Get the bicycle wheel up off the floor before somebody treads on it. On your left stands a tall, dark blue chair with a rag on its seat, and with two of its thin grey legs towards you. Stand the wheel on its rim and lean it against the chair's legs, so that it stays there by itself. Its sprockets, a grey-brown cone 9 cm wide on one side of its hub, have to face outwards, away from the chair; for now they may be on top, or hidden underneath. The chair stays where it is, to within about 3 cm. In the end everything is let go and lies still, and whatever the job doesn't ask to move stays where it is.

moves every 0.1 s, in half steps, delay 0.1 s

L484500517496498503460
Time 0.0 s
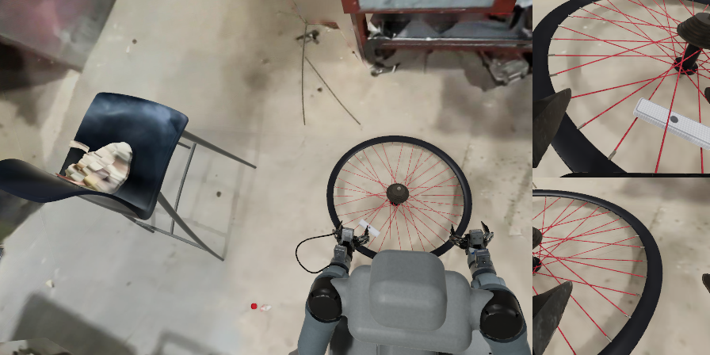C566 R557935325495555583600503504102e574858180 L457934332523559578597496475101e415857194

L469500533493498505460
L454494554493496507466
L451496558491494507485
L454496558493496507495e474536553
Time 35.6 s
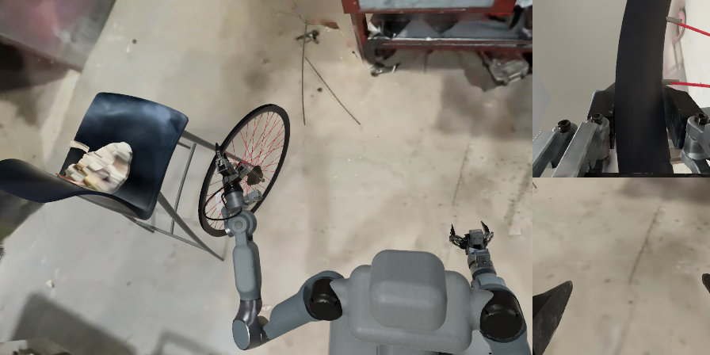C566 R557935325495555583600503504102e574858180 L352825385467498594501600502031e379851228

L481488458
L489488459e528516469
L491490443505498503490e540520457
L481496442502494502490
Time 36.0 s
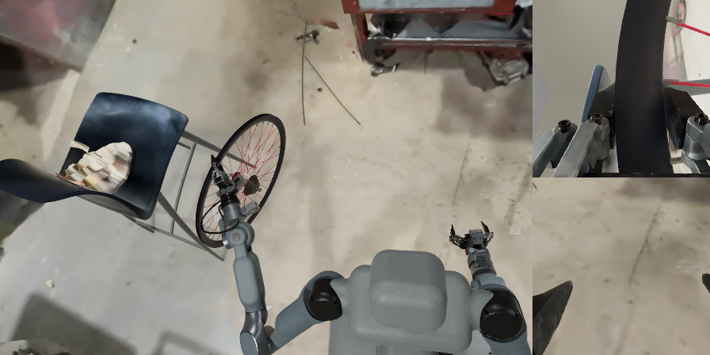C566 R557935325495555583600503504102e574858180 L348826375465498593501600502031e385854219

L489500453
L499498458
L498514464502498502490
L494526473
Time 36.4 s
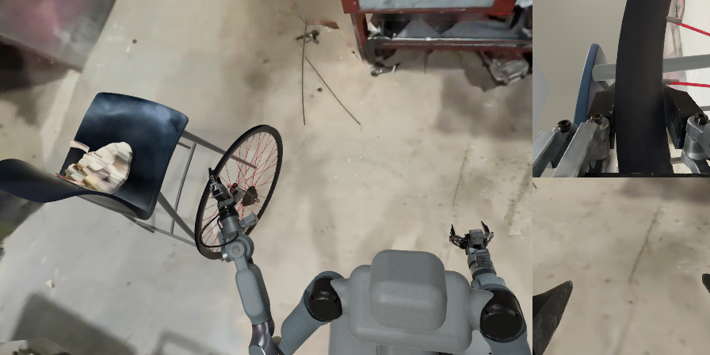C566 R557935325495555583600503504102e574858180 L345829365462499593501600502031e392856211

L489530492500496498490
L481534505497494494490
L460524518495492493490
L449512526494490491490
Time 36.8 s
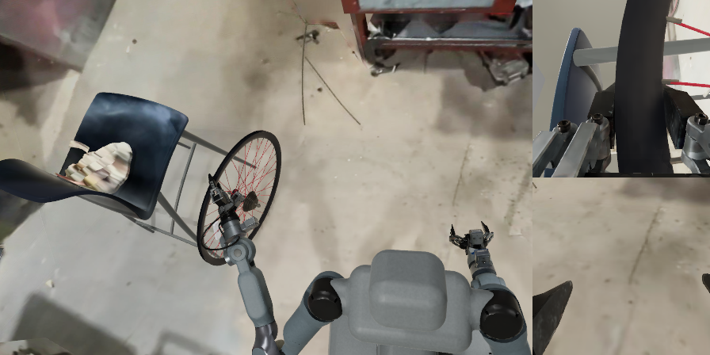C566 R557935325495555583600503504102e574858180 L341837363458502591504600500031e394856210

L439504526496488490490
L437504524496488490490
L454504517497492492490
L460502514499494492490
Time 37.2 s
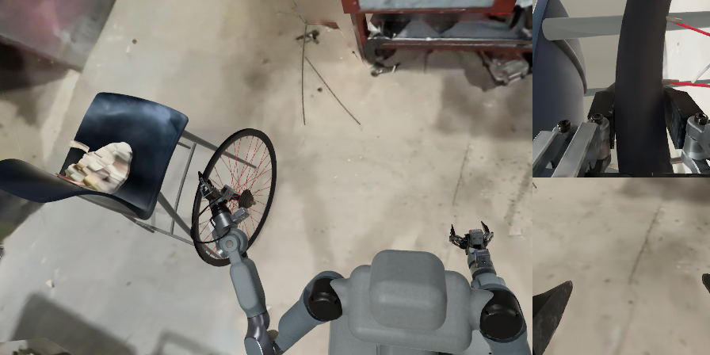C566 R557935325495555583600503504102e574858180 L329839368451509587511599496031e388856217

L462500514499496492490
L461498512499496494490
L467496509499496496490
L481490505
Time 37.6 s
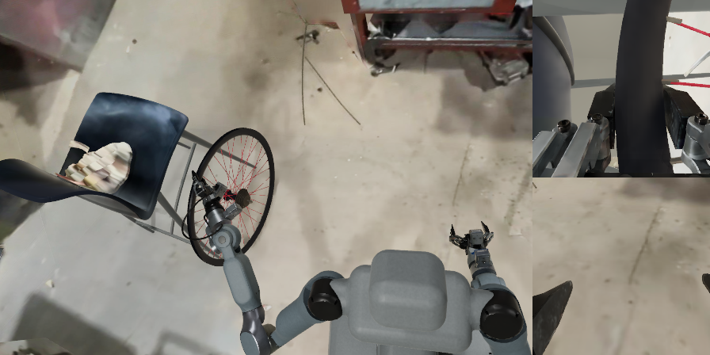C566 R557935325495555583600503504102e574858180 L321842370449514585517598494032e384855222

L487490506500498500490
L485492506
L485490506502498498490e496504515
L487492508e496504515
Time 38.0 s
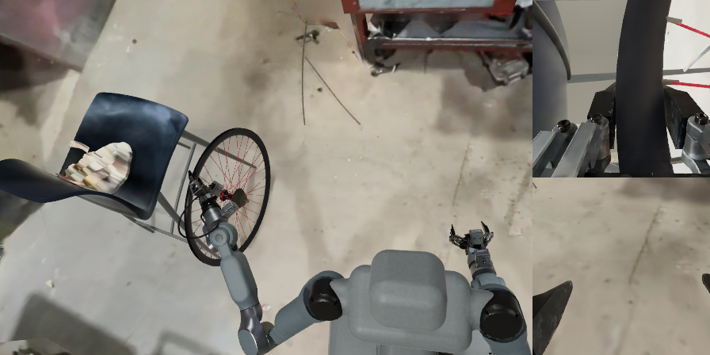C566 R557935325495555583600503504102e574858180 L318842370447515584518598494032e383854224

L487492508502500498490
L487494508
L491492507500500498490
L495492505
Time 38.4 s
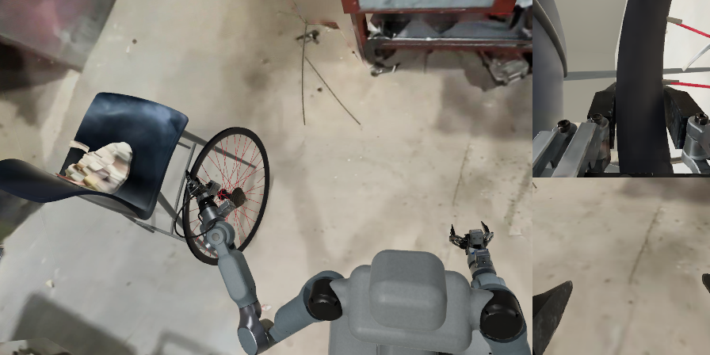C566 R557935325495555583600503504102e574858180 L315842371447516583520598494032e382855225

L498490502
L500490502
L500490502
L500490502
L500490502
L500490502
L500490502
L500492502
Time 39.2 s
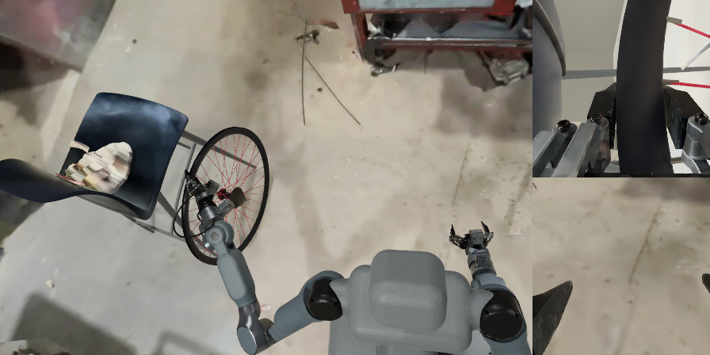C566 R557935325495555583600503504102e574858180 L315842371447517583521598494032e382854226

L500496502
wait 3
L501500504
L501502506
L497504507
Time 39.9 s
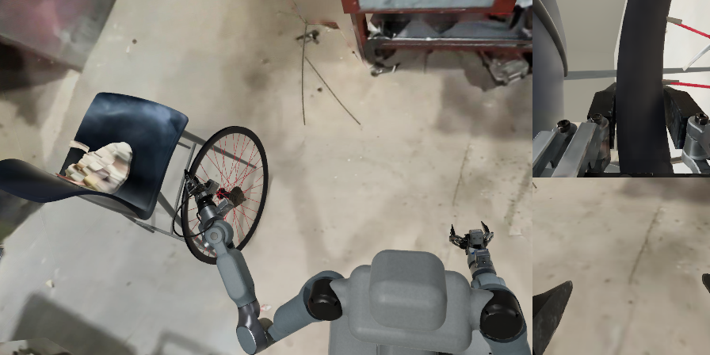C566 R557935325495555583600503504102e574858180 L315841372447516583521598494032e381854226

L495506505500500498490
L492506503
L493506505497500496490
L491506506
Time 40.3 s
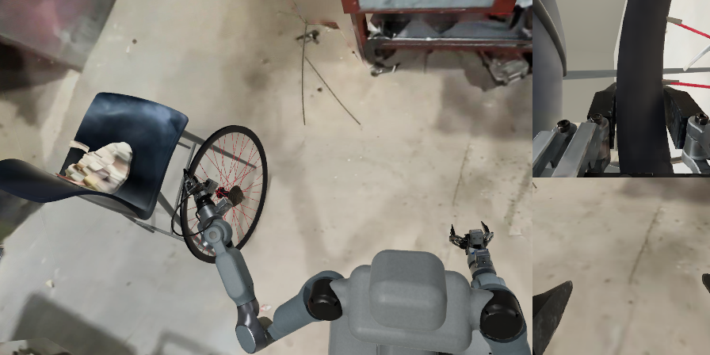C566 R557935325495555583600503504102e574858180 L313842373447517583522597494032e381854227

L490504504
L490504504
L490504504500500498490
L490504504
